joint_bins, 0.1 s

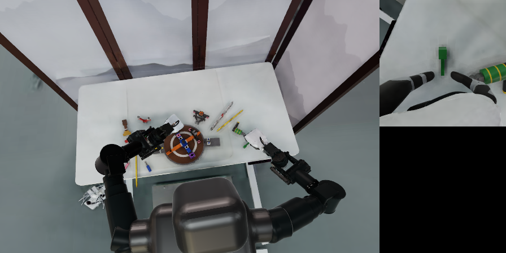R joints 26 -51 31 88 -122 2 -4, 385 -305 40, 1 2 -100, 79 61 2, 22, tips -30 131 183, -35 170 191, -34 130 137, -57 133 135, -75 133 133. L joints -86 14 20 -69 91 -14 7, 468 84 79, -12 16 -98, 51 -83 -20, 41, tips 49 123 184, 55 179 191, 48 129 136, 70 130 131, 89 132 128. Camera 40 19 1244, 36 -2 -93, -8 -100 -2

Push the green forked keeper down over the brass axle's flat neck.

128 129 128 127 127 127 128 55 128 128 128 128 128 128 128 128 128 128 128 128 128 128 128 128 128 128 128 128 128 128 128 128 128 128 128 128 128 128 128 128 128 128 128 128 128 128
